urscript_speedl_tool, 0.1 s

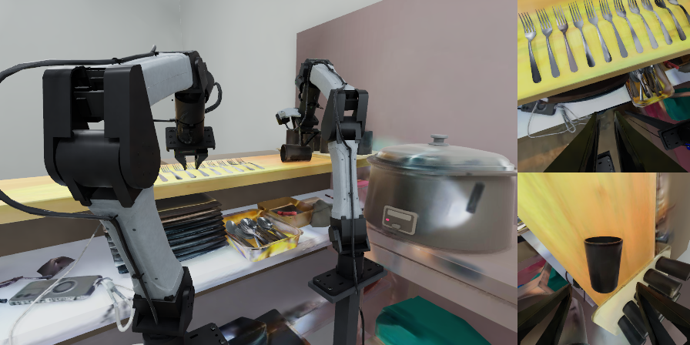R 150 67 998, -13 89 45, -17 -46 87, 88. L -165 108 649, -18 79 58, 95 0 30, 24. Camera 400, 0 20 98, 100 0 0

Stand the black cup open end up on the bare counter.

speedl(in_tool([0.000, 0.001, 0.005, 0.02, 0.01, -0.01]), a=5) # right
rq_move(26) # right
speedl(in_tool([0.000, 0.000, 0.000, 0.00, 0.00, 0.00]), a=5) # left
rq_move(191) # left
